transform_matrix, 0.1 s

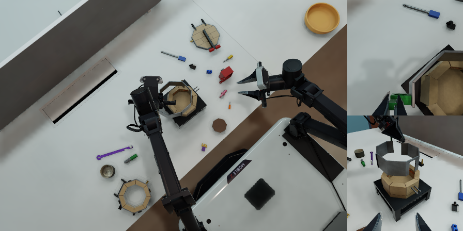R 279 -190 221, 63 73 -27, 76 -65 0, 38. L 492 61 189, 44 -44 -78, -72 -70 -1, 9. Camera 204 200 1200, 17 -13 -98, -69 -73 -2
right matrix: 0.174 0.759 0.627 0.279 0.200 -0.651 0.732 -0.190 0.964 -0.002 -0.265 0.221; gripper: 0.038
left matrix: 0.540 -0.715 0.444 0.492 -0.563 -0.699 -0.441 0.061 0.625 -0.012 -0.780 0.189; gripper: 0.009

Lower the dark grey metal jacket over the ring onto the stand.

right matrix: 0.158 0.787 0.596 0.275 0.191 -0.617 0.763 -0.184 0.969 -0.007 -0.248 0.226
left matrix: 0.508 -0.751 0.422 0.485 -0.574 -0.660 -0.484 0.040 0.642 0.004 -0.767 0.190; gripper: 0.000
